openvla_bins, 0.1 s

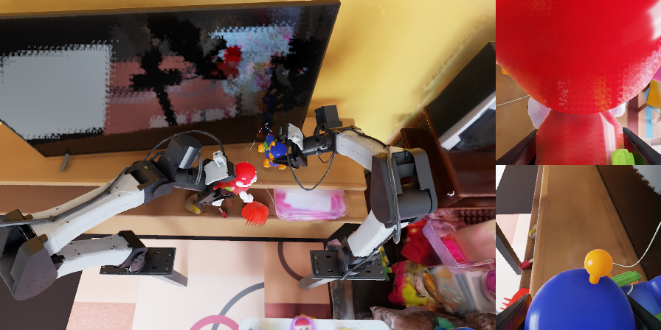R 92 -38 869, -86 17 47, 7 -89 45, 58. L -51 57 762, 76 20 62, 16 87 -47, 54. Camera 1015, 1 -47 -88

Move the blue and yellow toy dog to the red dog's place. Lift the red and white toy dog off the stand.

128 129 128 128 128 128 132 128 128 128 128 128 128 123
